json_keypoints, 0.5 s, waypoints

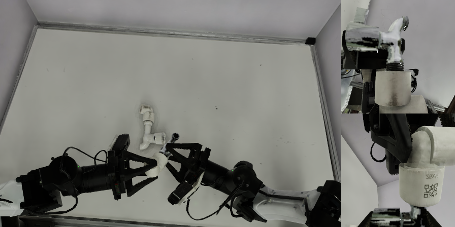R 196 -13 228, 32 93 16, 22 -24 94, 55. L 140 18 277, 24 -97 -4, 34 4 94, 43. Camera -22 -25 911, 43 2 -90, 8 -100 2
{"right": {"points": [157.7, -125.3, 208.9, 187.7, -4.3, 192.9, 204.4, -22.1, 263.4]}, "left": {"points": [111.7, 134.7, 281.5, 151.2, 19.7, 306.4, 129.6, 16.9, 246.9]}}

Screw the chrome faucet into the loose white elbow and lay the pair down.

{"right": {"points": [148.2, -122.7, 208.0, 180.8, -5.9, 210.5, 188.6, -13.8, 242.8]}, "left": {"points": [114.5, 132.5, 279.4, 145.6, 16.2, 283.2, 138.7, 15.5, 264.4]}}
